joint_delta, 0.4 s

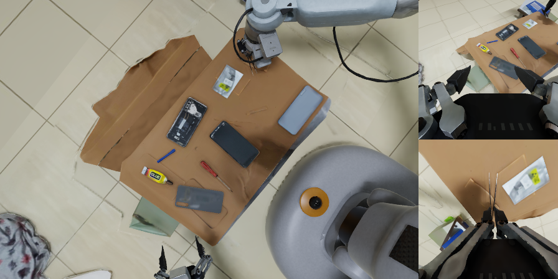R joints 17 48 -63 70 -14 24 -72, 551 -280 50, 0 0 -100, 60 80 0, 7. L joints 111 -18 -62 -117 -56 25 22, 417 306 162, 57 -45 -68, -61 -79 0, 92. Camera 476 66 966, 3 -5 -100, -83 -55 0

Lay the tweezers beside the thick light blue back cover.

R500483490611484474490493
